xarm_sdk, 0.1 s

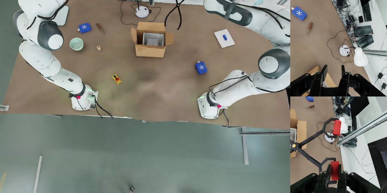R 592 -252 491, 58 39 -71, 80 -13 58, 21. L 599 214 528, 41 -5 -91, 80 -47 38, 38. Camera -317 -10 1201, 26 1 -97, 6 -100 1
right.set_servo_cartesian([592.2, -252.2, 491.4, 140.8, -23.2, 98.5])
right.set_gripper_position(199)
left.set_servo_cartesian([598.5, 214.2, 527.9, 157.2, -8.6, 63.3])
left.set_gripper_position(369)

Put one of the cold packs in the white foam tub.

right.set_servo_cartesian([617.1, -260.6, 471.5, 148.5, -22.9, 96.2])
right.set_gripper_position(1)
left.set_servo_cartesian([600.3, 253.2, 523.1, 155.9, -7.8, 58.0])
left.set_gripper_position(370)
